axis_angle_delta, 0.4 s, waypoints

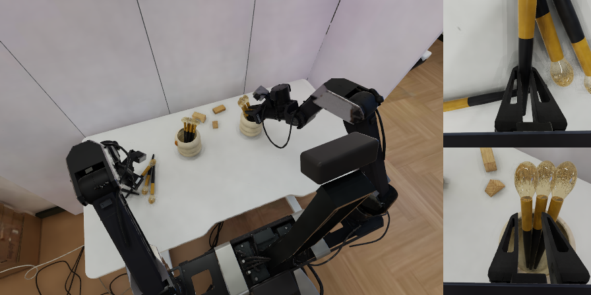R 501 -150 134, 76 41 -49, 50 -86 5, 27. L 403 373 20, 8 -11 -99, -75 -66 1, 12. Camera -44 193 802, 51 -21 -83, -37 -93 0

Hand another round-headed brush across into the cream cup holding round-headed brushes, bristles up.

right position: -2.5 -1.5 3.2; rotation: -0.22 0.86 -0.46 0.3; gripper: 2.7
left position: 0.3 0.1 4.2; rotation: 0.13 -0.96 0.26 0.9; gripper: 0.0
